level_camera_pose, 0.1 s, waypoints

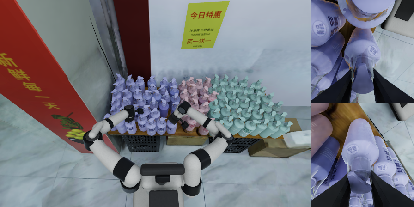R 128 1109 553, -17 97 18, -68 2 -74, 31. L -202 1112 556, -9 100 -3, 30 0 -95, 33. Camera 1308, 0 85 53, 100 0 0
R532777388483597518432502426031 L450778389491600497530500405033

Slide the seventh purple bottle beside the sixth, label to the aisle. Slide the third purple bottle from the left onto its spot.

R532778388483597517432501427049 L450778390492600496531499405049
